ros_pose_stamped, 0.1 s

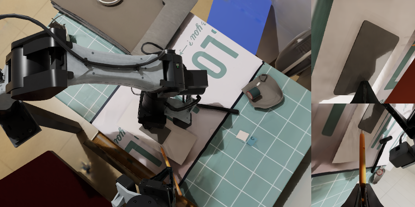R 247 -80 86, 67 36 -65, 32 65 69, 7. L 278 46 16, -42 -28 -86, -56 -66 49, 0. Camera 253 -23 822, 9 13 -99, 81 -59 0
right_pose: {position: {x: 0.2474, y: -0.0797, z: 0.0858}, orientation: {x: 0.288, y: 0.861, z: 0.303, w: 0.288}}
right_gripper: {position: 0.0065}
left_pose: {position: {x: 0.2782, y: 0.0458, z: 0.0162}, orientation: {x: 0.899, y: -0.349, z: -0.151, w: 0.216}}
left_gripper: {position: 0.0000}

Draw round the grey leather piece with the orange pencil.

right_pose: {position: {x: 0.2473, y: -0.0794, z: 0.0848}, orientation: {x: 0.289, y: 0.862, z: 0.303, w: 0.288}}
right_gripper: {position: 0.0000}
left_pose: {position: {x: 0.2782, y: 0.0495, z: 0.0043}, orientation: {x: 0.903, y: -0.350, z: -0.150, w: 0.200}}
